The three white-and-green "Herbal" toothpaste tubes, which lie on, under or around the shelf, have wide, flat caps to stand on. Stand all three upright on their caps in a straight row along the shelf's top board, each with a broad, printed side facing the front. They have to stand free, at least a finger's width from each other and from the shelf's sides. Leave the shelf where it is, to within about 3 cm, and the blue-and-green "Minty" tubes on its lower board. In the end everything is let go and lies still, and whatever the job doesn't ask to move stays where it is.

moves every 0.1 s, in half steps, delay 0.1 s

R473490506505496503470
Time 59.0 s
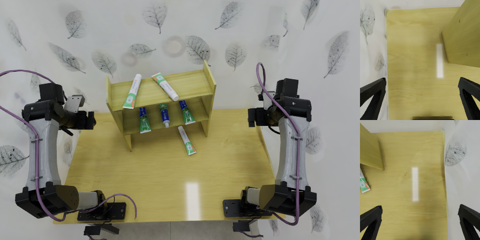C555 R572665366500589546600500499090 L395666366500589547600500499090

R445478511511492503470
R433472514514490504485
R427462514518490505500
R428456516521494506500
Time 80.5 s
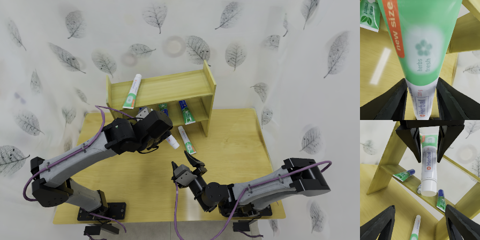C555 R491671330449494586574447541059 L478658354525570567579446527035

R506510500 L473440567539498544490
R504504499 L473434567541498544490
L477450555533498538490
L479450553533496538490
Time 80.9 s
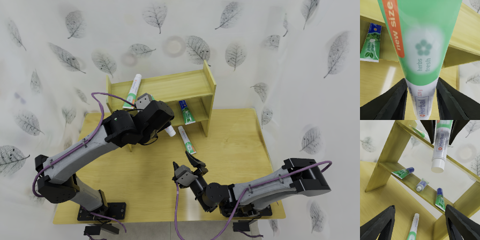C555 R492672330449495586574445540059 L476647362517559579587454516035

L481444554533496540490
L486448550530494535490
L487442552532492536490
L488436554534492535490
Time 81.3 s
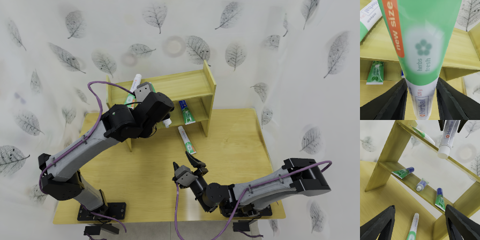C555 R492672330449495586573445540059 L474637368510550586593464510035

L492446549531492532490
L494440556533490532490
L498434561535488533490
L501444556531488526490
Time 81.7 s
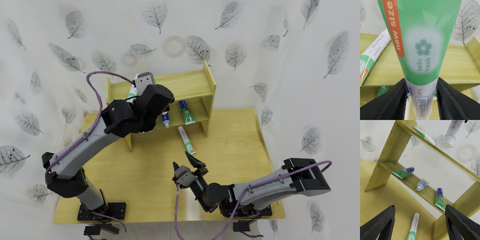C555 R492672330449495586573445540059 L473628374504538593597476506035

L504458561527486527490
L506470565525484528490
L508478558519484521490
L509494556517484520490
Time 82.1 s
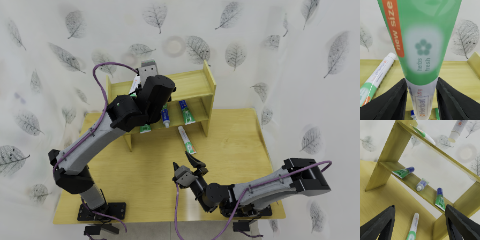C555 R492672330449495586573445540059 L473622382495527596599487508035

L508498552514486517490
L505502549513486515490
L505512544509486514490
L510520539507488515490
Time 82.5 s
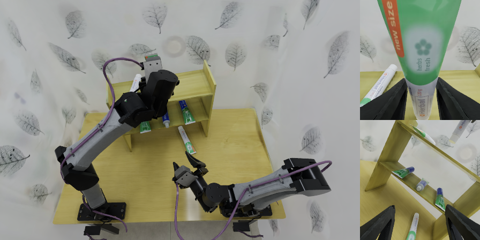C555 R492672330449495586573445540059 L473620387490522597599493512035

L511526536504488513490
L510526532504490511490
L508528531504490511490
L508528531504490511490
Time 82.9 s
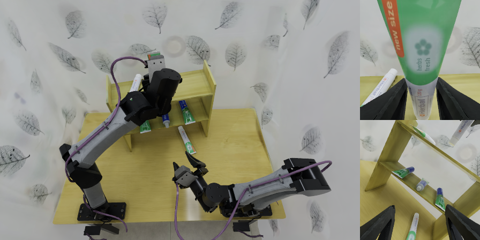C555 R492672330449495586573445540059 L474621390487520597599498514035

L507530529501490510490
L506526525502490508490
L507524521502492506490
L505520517501494504490
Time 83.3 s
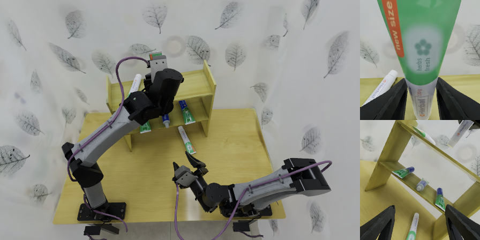C555 R492672330449495586573445540059 L474623392485519597599501515035

L505520517501494504490
L505522517501494504490
L505522517501494504490
L505520515499494503490
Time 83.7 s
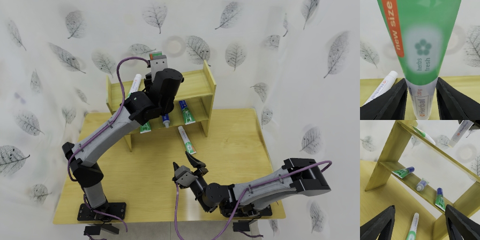C555 R492672330449495586573445540059 L474623393484518597599501517035

L505514509
L501506504
L497492497
L492486494
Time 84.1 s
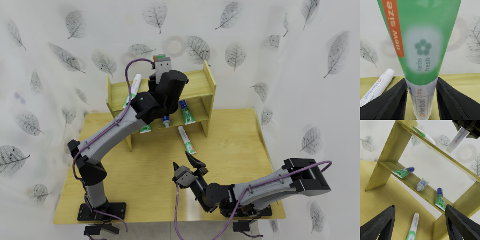C555 R492672330449495586573445540059 L476627395482519596598504518035

L492488494
L494490495
L496492495
L496492495
